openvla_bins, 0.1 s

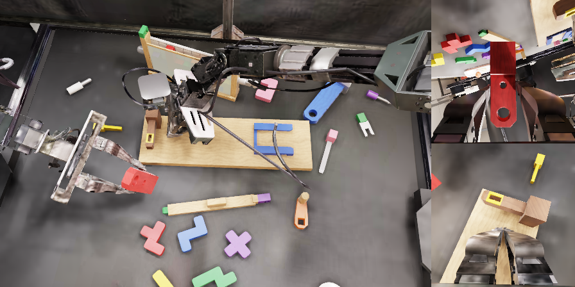R -89 -20 753, -52 52 68, -30 -86 42, 0. L -135 58 624, 87 39 29, 38 -92 10, 33. Camera 699, -1 -43 -90

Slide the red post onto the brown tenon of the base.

128 128 128 128 128 128 0 129 121 131 119 121 118 0
